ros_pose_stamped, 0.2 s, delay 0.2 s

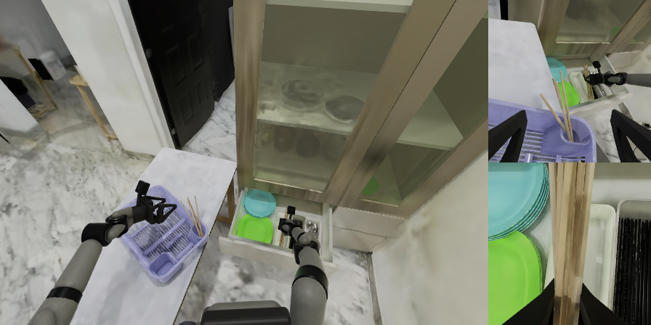R 543 -263 -241, 57 2 -82, -21 -96 -17, 14. L 393 270 262, 58 -69 -44, -59 -72 36, 75. Camera -59 7 986, 67 -3 -74, -4 -100 0
right_pose: {position: {x: 0.5426, y: -0.2625, z: -0.2414}, orientation: {x: -0.946, y: 0.127, z: -0.293, w: 0.048}}
right_gripper: {position: 0.0144}
left_pose: {position: {x: 0.3927, y: 0.2702, z: 0.2621}, orientation: {x: 0.826, y: -0.194, z: 0.423, w: 0.317}}
left_gripper: {position: 0.0748}

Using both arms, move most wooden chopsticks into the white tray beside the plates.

right_pose: {position: {x: 0.5374, y: -0.2641, z: -0.2552}, orientation: {x: -0.947, y: 0.133, z: -0.287, w: 0.060}}
right_gripper: {position: 0.0000}
left_gripper: {position: 0.0754}
